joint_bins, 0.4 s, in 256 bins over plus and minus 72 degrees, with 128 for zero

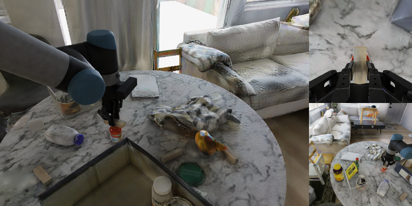R joints -202 -74 116 -132 -90 53, 522 -68 98, 1 -1 -100, -97 -26 0, 23. Camera 143 -511 572, 66 47 -58, 58 -82 0

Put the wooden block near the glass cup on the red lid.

128 130 130 124 128 128 34
